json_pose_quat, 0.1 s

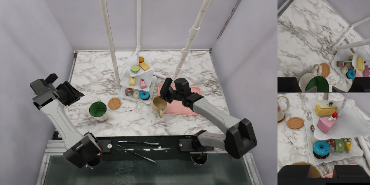R 269 -106 124, 45 67 -58, 87 -47 13, 7. L 210 344 243, 68 -23 -69, 31 -77 56, 32. Camera -167 42 961, 49 -1 -87, -1 -100 0
{"right": {"position": [0.269, -0.106, 0.124], "rotation": [0.181, -0.748, -0.482, -0.419], "gripper": 0.007}, "left": {"position": [0.210, 0.344, 0.243], "rotation": [0.222, 0.884, 0.256, 0.322], "gripper": 0.032}}

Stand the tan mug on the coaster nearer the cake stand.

{"right": {"position": [0.252, -0.081, 0.100], "rotation": [0.159, -0.782, -0.453, -0.398], "gripper": 0.000}, "left": {"position": [0.211, 0.344, 0.243]}}
